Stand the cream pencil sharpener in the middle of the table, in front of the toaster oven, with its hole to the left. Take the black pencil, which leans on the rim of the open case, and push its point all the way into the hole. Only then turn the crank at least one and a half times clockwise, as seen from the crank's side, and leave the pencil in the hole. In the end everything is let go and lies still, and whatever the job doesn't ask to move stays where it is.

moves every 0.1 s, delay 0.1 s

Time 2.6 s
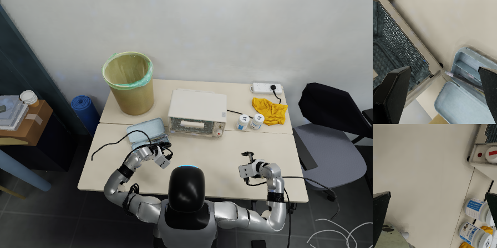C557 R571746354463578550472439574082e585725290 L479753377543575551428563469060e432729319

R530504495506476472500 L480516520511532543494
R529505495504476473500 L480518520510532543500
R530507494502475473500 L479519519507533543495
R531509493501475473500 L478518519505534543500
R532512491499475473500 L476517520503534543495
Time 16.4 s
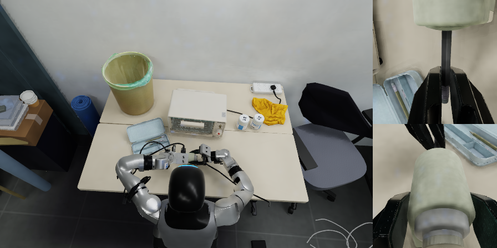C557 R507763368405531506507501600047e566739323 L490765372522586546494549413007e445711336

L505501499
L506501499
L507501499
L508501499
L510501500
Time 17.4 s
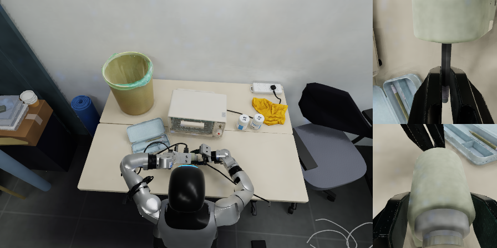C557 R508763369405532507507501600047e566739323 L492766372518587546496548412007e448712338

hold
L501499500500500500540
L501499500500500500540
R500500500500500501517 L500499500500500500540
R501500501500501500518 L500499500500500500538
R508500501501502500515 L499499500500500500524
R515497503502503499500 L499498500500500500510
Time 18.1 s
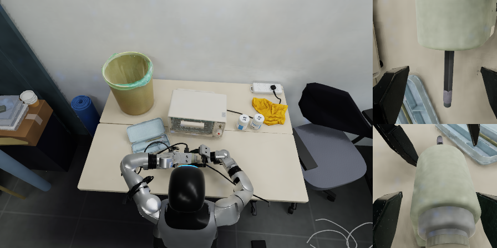C557 R508764368406532505506502600064e566739322 L492765372519586547495548413074e448712338

R520496502502503499500 L501499499496500498500
R522494502501504500500 L503499499491501496500
R526494502501504500500 L506499499485503491500
R528493503501504500500 L508499500481504489500
R528495506502505499460 L512500499478505484500
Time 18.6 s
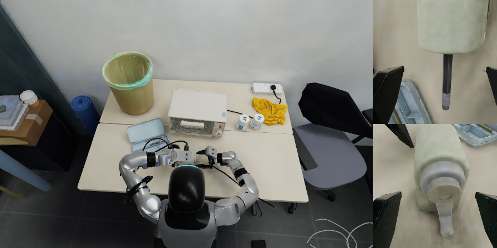C557 R518765367407536510511502599064e570738319 L494765371528591531496533406075e447711337

R528497509501507498460 L515500499477505480500
R523500516501508498460 L518502498480505475500
R518502520501509498470 L521501499483505472500
R512502520502508498483 L523500499488504471500
R510501516502506498500 L522498500491502471500
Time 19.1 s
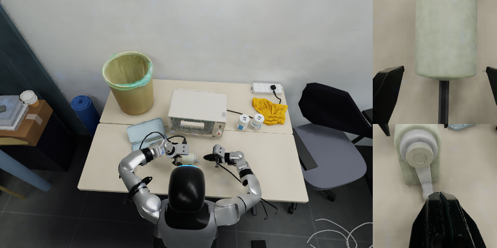C557 R527767371410540518521503598000e572736319 L502768370558581501496504400075e446716337

R506499511502504499500 L518497500494501477500
R504498507 L515495501495501481500
R502496505 L509495502498501489500
R502496504 L504496502499500494500
R502496504 L502496500
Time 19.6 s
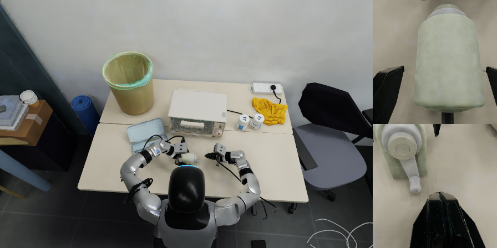C557 R528767373411541521524502597000e571736320 L507768370575566495495499400075e446723336

R502496504 L502497499
R502497503 L501498499
R501497502 L501498499
R500498501
hold
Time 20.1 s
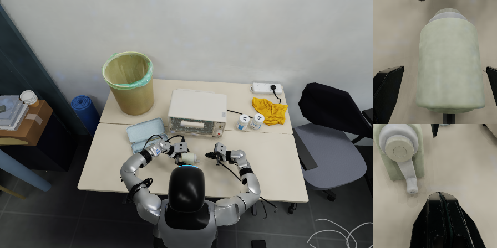C557 R529767374411541522524501597000e571736320 L507767370576565495495498400075e446723336

hold
hold
hold
L499500499500500500486
L497499498500500500486
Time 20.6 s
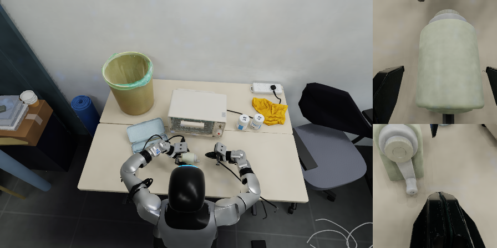C557 R528766374411541522524501597000e571736320 L507767369576565495495498400072e446723336

L498499498500500500460
L499500499500500500460
L500500499500500500460
L500500500500500500460
L500500500500500500460
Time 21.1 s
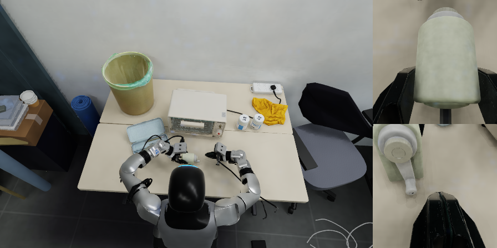C557 R528766374411541522524501597000e571736320 L506767369576565495495498400048e445723336

R496506503 L500503500
R492512506 L500505500
R489518508500499499500 L500505500
R487521507 L500505500
R484518505499499497500 L500505500
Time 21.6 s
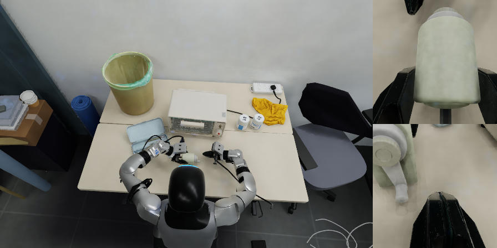C557 R524770377411539522524501597000e567738323 L506767369577564494494498400048e445723336

R481515502499499497500 L499505499
R481510500 L499505499
R481507499 L498505499
R488505493 L498505500
R492503487 L499505499
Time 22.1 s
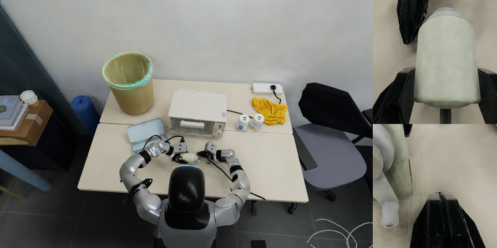C557 R517773378411541522525501597000e564740324 L507767369577563494494498400048e446723336

R496503477 L499504499
R495502470 L499504499
R493499462 L498505499
R491498458 L498504500
R492485460 L498504500
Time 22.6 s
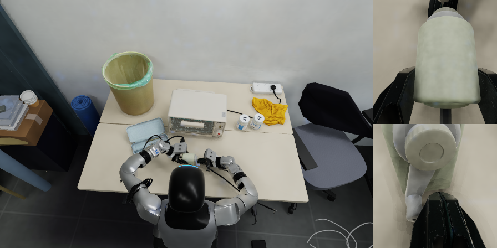C557 R517775366412542523525501597000e572739316 L507767369577563494494498400048e446723336

R492473463 L499504499
R492460475 L499504499
R492454486 L499504499
R494457505e504487505 L498504500
R497462518e497492514 L498504499
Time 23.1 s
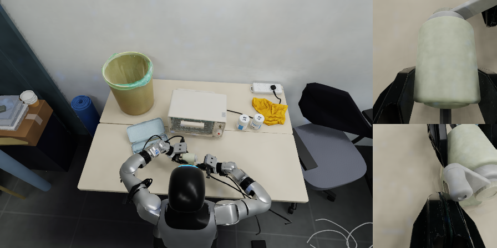C557 R515759358412542521523500597000e578732311 L507767369577563494494498400048e446723336

R499476531 L499504499
R503488539 L499504499
R504506542 L498504499
R507520541498502498500 L498504499
R507533536 L499504499
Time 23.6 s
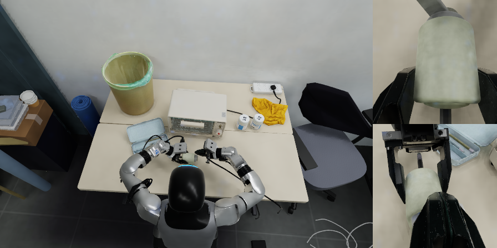C557 R514753374411540521523501597000e572732321 L507767369577563494494498400048e446723336

R507540532 L498504499
R506546517 L498504500
R506549505 L498504500
R505539486 L498504499
R502530473 L499504499
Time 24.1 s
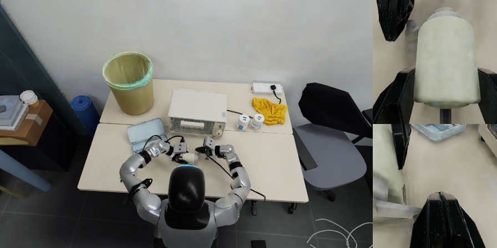C557 R516769381411540522525502597000e563738326 L507767369577563494494498400048e446723336

R499514462 L499504499
R492502457502497500500 L498504499
R491493456501497501500 L498504499
R490488457500497502500 L498504500
R491475464 L498504499
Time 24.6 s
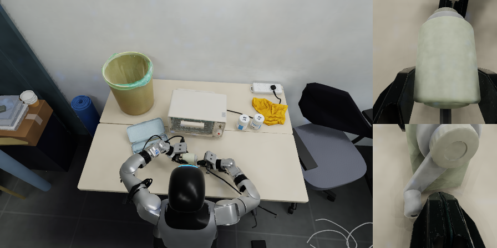C557 R517774363412543522525501597000e573739313 L507767369577563494494498400048e446723336

R492463471 L498504499
R493455487e513483493 L499504499
R494455499e506486502 L498505499
R497463517 L498505499
R500471528 L498504499
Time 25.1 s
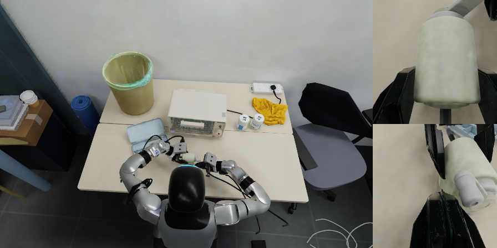C557 R515756359411541521523500597000e577733311 L507767369577563494494498400048e446723336

R502488538 L498504500
R504501542 L498504499
R505514535 L499504499
R506518527 L499504499
R505514514 L498504500
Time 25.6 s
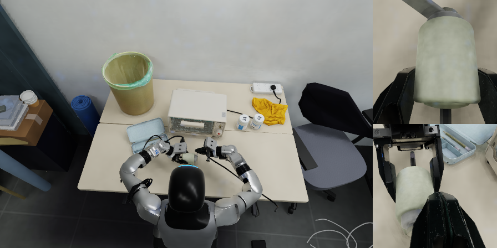C557 R515753374411540521523501597000e572732321 L507767369577563494494498400048e446723336

R504508506 L498504500
R502504501 L499504499
L499504499
L499504499
L498504500
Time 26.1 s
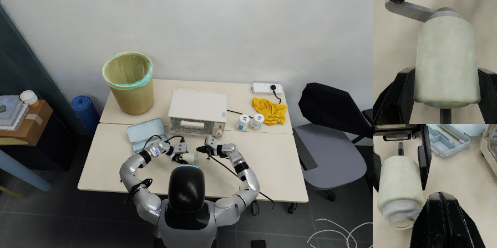C557 R516755376411541521524501597000e570733323 L507767369577563494494498400048e446723336

L498504499
L498504499
L499504499
L498505499
R507500499 L498503499499500501536
R515499499 L498501500499500501536
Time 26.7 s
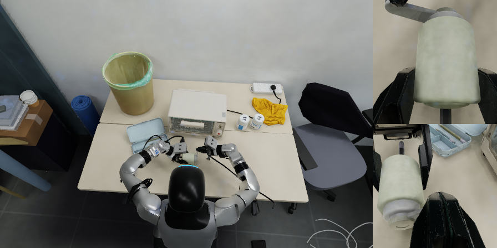C557 R516756376411541521523501597000e571733322 L506767369577564494494498400053e445723336

R524499499 L499500500499500501529
R529499499 L500498501501500501509
R531497494500501501540 L495492501
R532495490501501501540 L489485501
R527493486501500501540 L480477501
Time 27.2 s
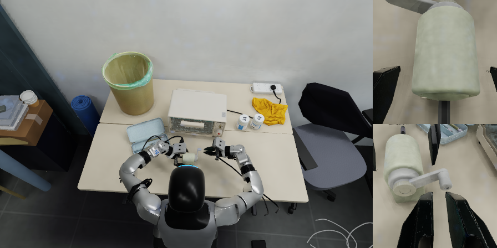C557 R527756374412543521524501597021e574732319 L505768369576565495496497400082e445723335

R521491483501499502540 L476471501
R516491484501500502537 L475464501
R513492486501500502521 L478461500
R506493492501500501507 L483465500
R502495497 L487470500
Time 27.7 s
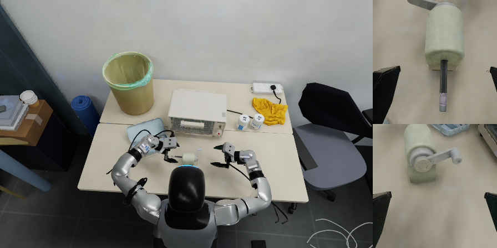C557 R536754367412542521523501597081e579729312 L493754370575566495496498400082e439716331

R501497499 L493481500
L497489501
R502499500 L500494501
L500495501
L500495501
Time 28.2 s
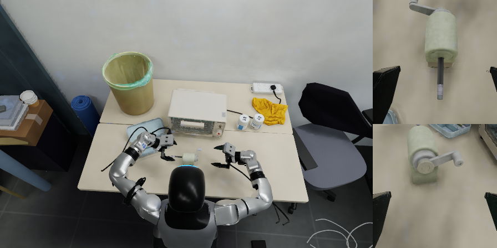C557 R536753367411541521523500597081e580729311 L491750370575565494495497400082e438714330

L500495501
L501496501
L500497501
hold
hold
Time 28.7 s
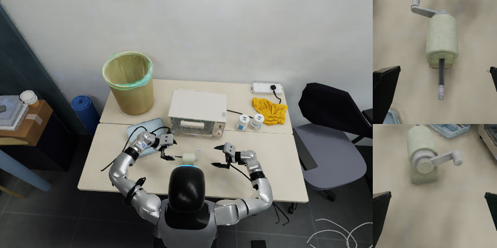C557 R536753367411541521524501597081e580729311 L491749370576565495495498400082e438713330

hold
hold
hold
hold
hold
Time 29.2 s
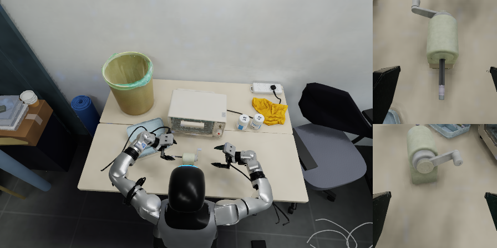C557 R536753367412541521524501597081e580729311 L491749370576565495495498400082e438713330

hold
hold
hold
hold
hold
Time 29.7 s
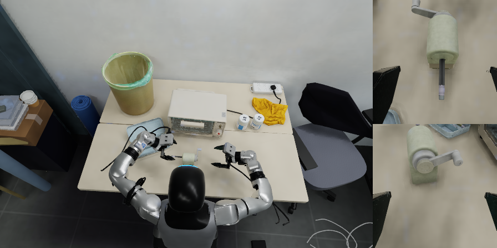C557 R536753367412541521524501597081e580729311 L491749370576565495495498400082e438713330

hold
hold
hold
hold
hold
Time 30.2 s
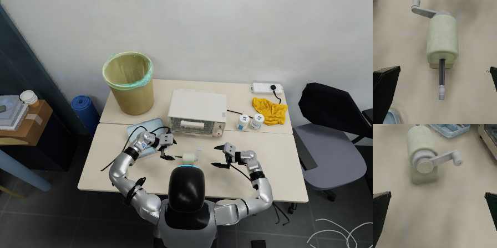C557 R536753367412541521524501597081e580729311 L491749370576565495495498400082e438713330

done
